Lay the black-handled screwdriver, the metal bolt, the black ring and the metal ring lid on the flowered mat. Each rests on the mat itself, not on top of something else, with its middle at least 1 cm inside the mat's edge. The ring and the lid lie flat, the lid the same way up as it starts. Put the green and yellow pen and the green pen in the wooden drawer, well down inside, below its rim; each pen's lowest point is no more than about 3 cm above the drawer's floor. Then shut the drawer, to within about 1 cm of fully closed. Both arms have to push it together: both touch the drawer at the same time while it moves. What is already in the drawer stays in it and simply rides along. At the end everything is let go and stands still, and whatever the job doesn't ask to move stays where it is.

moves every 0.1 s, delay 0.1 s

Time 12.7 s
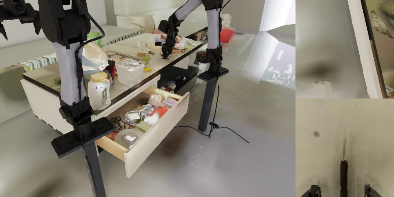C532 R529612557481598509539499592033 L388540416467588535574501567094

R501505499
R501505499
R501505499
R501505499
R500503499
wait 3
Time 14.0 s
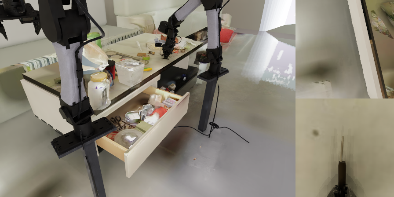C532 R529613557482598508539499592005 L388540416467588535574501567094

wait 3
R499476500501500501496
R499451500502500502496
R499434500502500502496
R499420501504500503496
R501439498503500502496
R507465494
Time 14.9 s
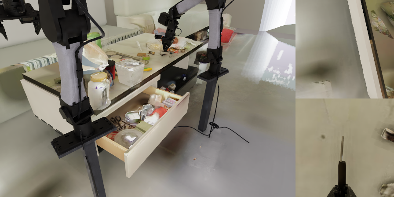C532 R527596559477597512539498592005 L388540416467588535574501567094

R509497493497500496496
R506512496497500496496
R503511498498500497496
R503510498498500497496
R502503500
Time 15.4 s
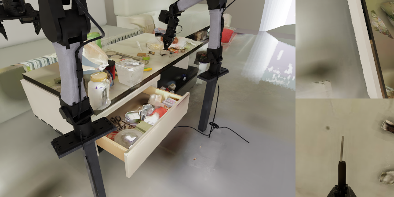C532 R529598557481598508539500592005 L388540416467588535574501567094

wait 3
R498478495504502501496
R495457490507504502496
R483439477508506505496
R471424466509507508496
R462423456508508511496
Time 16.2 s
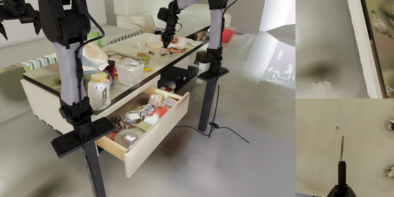C532 R525590553479597511540498592005 L388540416467588535574501567094

R462431450506511510496
R460450448504513506496
R456464448504514504496
R455472451504514503496
R457478455504514502496
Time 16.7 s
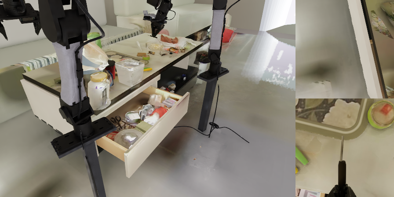C532 R504569530468593517542498591005 L388540416467588535574501567094

R468484466504513502496
R477487476505511502496
R491491491504510501496
R498492499504508500496
R497495502502504502496
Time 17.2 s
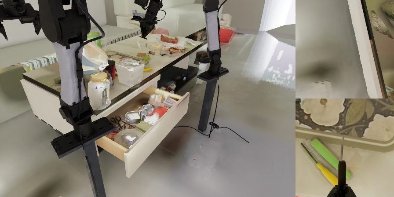C532 R492568516468593520548498588005 L388540416467588535574501567094

R493497500500501503496
R493497500500500504496
R493497500500500503496
R494497500501500503496
R495498500
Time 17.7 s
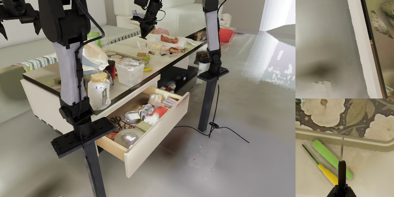C532 R491568516468593519549499587005 L388540416467588535574501567094

R495498500
R496498501
R497498501
R497498501
R497498501
R497498501
R497498501
R497498501
R498499501
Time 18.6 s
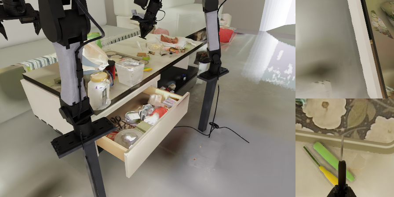C532 R490567516466592520549500587005 L388540416467588535574501567094

hold
hold
hold
R491503503500501501496
R482507506
R469528510498500499496
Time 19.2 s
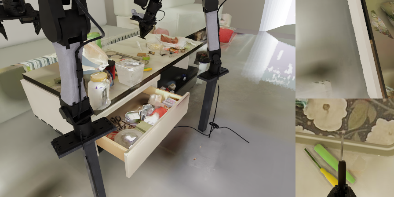C532 R489568516466592520549500587005 L388540416467588535574501567094

R458543513497500497496
R453555516496500497496
R451559517495499497496
R458556513495499498496
R464552509495499498496
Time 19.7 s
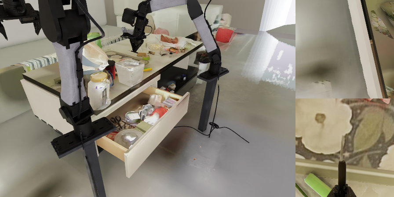C532 R476592521477596517550497587005 L388540416467588535574501567094

R481543504495499497496
R493538501495499496496
R498523500496499498496
R498516500497499499496
R500511500
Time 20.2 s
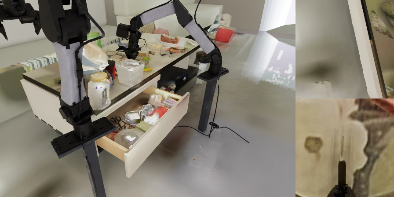C532 R471609522482598513549498587005 L388540416467588535574501567094

R502510500
R503509500498500498496
R504508500498500498496
R504507500498500498496
R504507500498500498496
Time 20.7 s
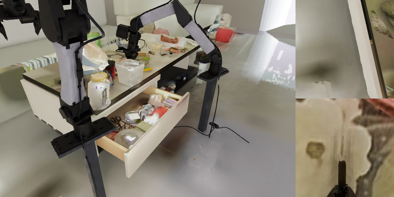C532 R470610522481597513549498587005 L388540416467588535574501567094

R504505500498500498496
R504505500498500498496
R504505500498500498496
R504505500498500498496
R504505500498500498496
R503505500
R504505500498500498496
R503504500
R503504500
R503504500
R503505500499500498515
R503504500499500498515
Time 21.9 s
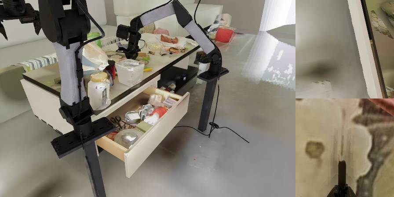C532 R470611522481597512549499587006 L388540416467588535574501567094

R503504500499500498512
R503503500
R503503500
R503503501
R504475500500500500500
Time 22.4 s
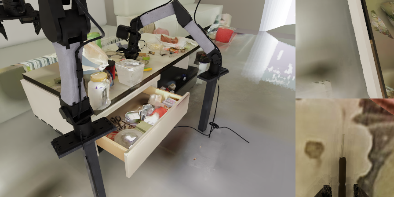C532 R471612522482598512549499587019 L388540416467588535574501567094

R504445500501500503500
R517429505502500504500
R530418513502500505500
R545424530503501508500
R554440545503502509500
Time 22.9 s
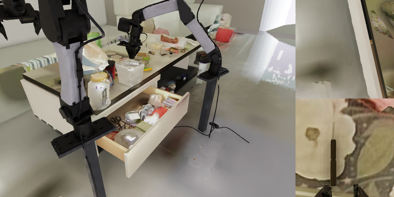C532 R475599525480597512549499587019 L388540416467588535574501567094

R563465552503503506500
R561479553503502505500
R560484549503500505500
R558481548504499507500
R558478549505498508500
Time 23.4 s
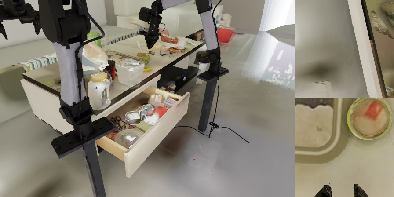C532 R504592546483598514557498582019 L388540416467588535574501567094

R558477550505498507500
R558479550505497506500
R559481549505496505500
R561488545501496503500
R563492542498496500500
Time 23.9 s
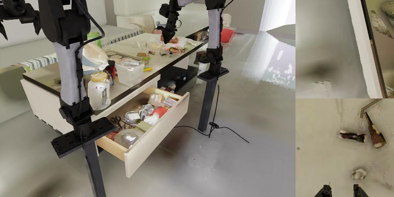C532 R535590572482597516563498578019 L388540416467588535574501567094

R563492541498496500500
R561491542498495501500
R552495547502494503500
R544500550506494504500
R524514529504493503500
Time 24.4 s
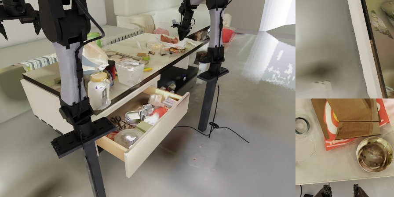C532 R561591590484597515566499575019 L388540416467588535574501567094

R508525510502493502500
R495516502502494502500
R492509499501495503500
R491499503502497503500
R491496503503497503500
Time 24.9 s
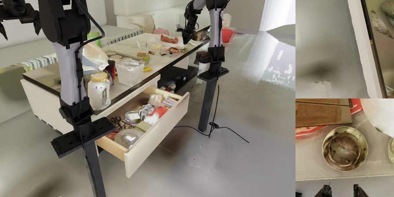C532 R567598594483598514563500578019 L388540416467588535574501567094

R492497501502498502500
R493497501502498502500
R493497500
R493497499
R493497499
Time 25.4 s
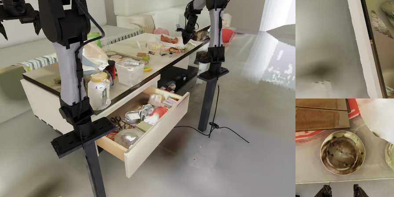C532 R567598595483597515562499578019 L388540416467588535574501567094

R493497499
R493497499
R493497499
R493497499
R493497499
R494498498
R496498499
R498498499
R499497500
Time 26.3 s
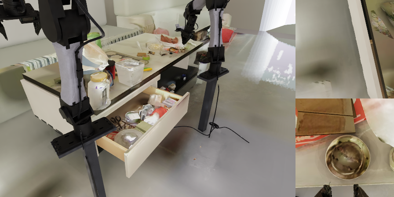C532 R565598594481597515561500579019 L388540416467588535574501567094

R500497500
R500497500
R500497500
R500497500
R500497500
R500497500
R500497500
R500497500
R495506502500501501540
R491515504500502501540
R489526505499502501528
R490536506499503501508
